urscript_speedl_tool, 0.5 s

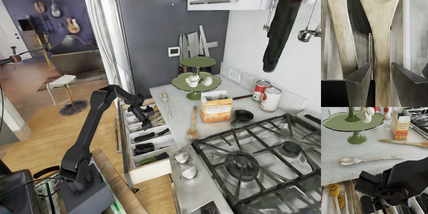R -128 663 795, 42 91 6, 29 -7 -95, 26. Camera 544, -5 54 84, 100 9 0

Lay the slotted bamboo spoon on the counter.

speedl(in_tool([0.000, -0.001, 0.000, 0.00, 0.00, 0.00]), a=5)
rq_move(255)
